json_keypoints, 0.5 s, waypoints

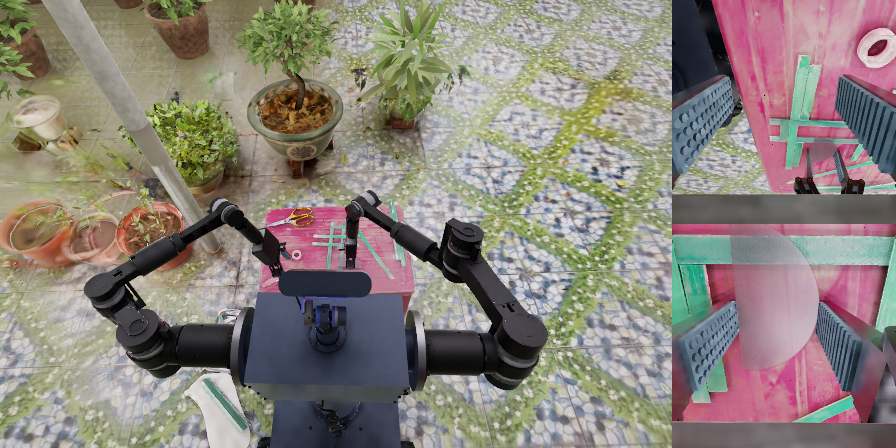R 473 -50 14, 1 0 -100, 100 -5 1, 53. L 392 188 113, 0 -33 -94, 100 1 0, 68. Camera -198 -40 1317, 54 4 -84, 3 -100 -2
{"right": {"points": [472.1, -50.6, 134.4, 436.3, -48.3, 14.1, 509.7, -52.0, 14.6]}, "left": {"points": [391.9, 227.9, 226.0, 435.7, 188.0, 112.7, 348.0, 187.3, 113.0]}}

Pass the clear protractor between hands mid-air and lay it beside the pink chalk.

{"right": {"points": [433.8, -43.0, 179.2, 399.5, -20.4, 61.1, 469.2, -21.9, 61.2]}, "left": {"points": [395.0, 159.5, 235.4, 439.8, 119.9, 122.1, 350.2, 119.0, 122.4]}}
